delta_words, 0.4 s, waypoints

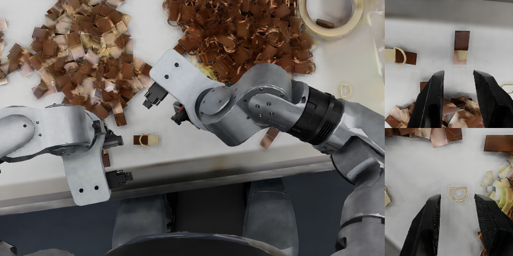R -31 686 102, -35 90 27, 63 2 77, 32. L -164 681 29, 1 100 -4, -98 0 -20, 28. Camera 715, -3 100 8, 100 3 0

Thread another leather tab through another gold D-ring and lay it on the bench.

R up 3 away 4 tipaway 1 open 1 L left 2 down 1 near 2 tipnear 1 ccw 1 open 1
